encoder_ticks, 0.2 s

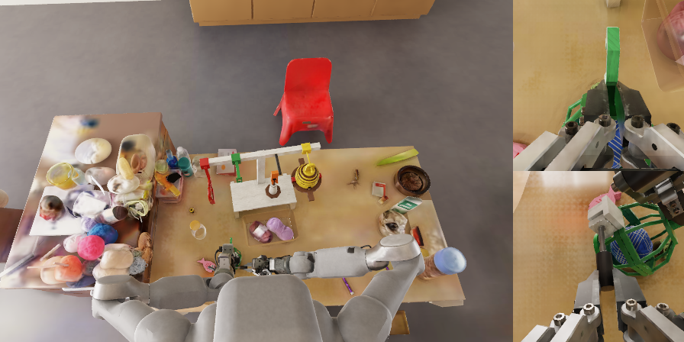R joints -8 46 -85 103 35 -4 2, 269 62 87, 11 75 -65, 99 -5 12, 13. L joints 26 -44 70 -114 -76 -8 -68, 359 121 88, 66 -4 -75, -6 -100 0, 8. Camera 32 10 1451, 46 -1 -89, -4 -100 -1
1960,2575,1085,3224,2445,2002,2070,13,2339,1546,2842,749,1189,1959,1276,8

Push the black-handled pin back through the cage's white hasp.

1957,2588,1089,3219,2451,1994,2073,0,2341,1545,2843,751,1186,1961,1275,0
